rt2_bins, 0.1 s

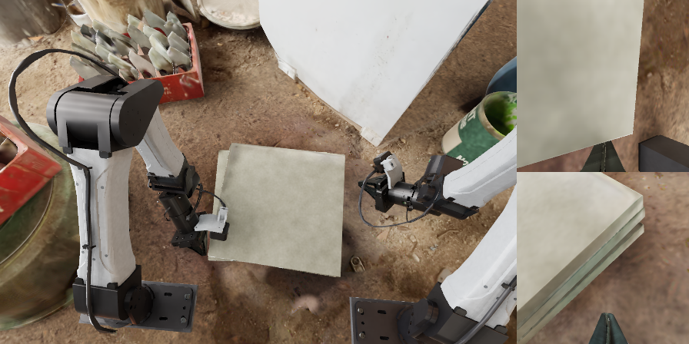R 321 -235 80, 43 62 -65, 67 -70 -22, 0. L 119 185 55, -57 -30 -76, -80 1 59, 0. Camera 53 11 776, 38 6 -92, 7 -100 -3

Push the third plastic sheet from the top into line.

0 136 129 120 122 112 142 255 129 131 129 128 127 128 255
